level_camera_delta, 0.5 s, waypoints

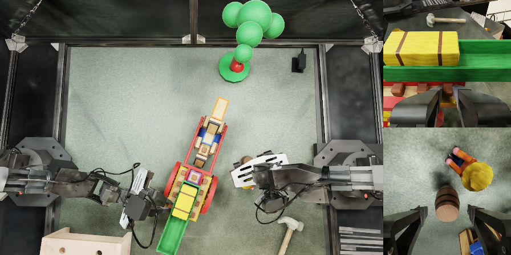R 165 805 15, -6 98 17, -94 0 -33, 57. L -68 758 -102, 81 49 -31, -35 1 -94, 11. Camera 861, 0 99 15, 100 0 0

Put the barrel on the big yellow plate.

R501508501500500500501 L500500501500501499489
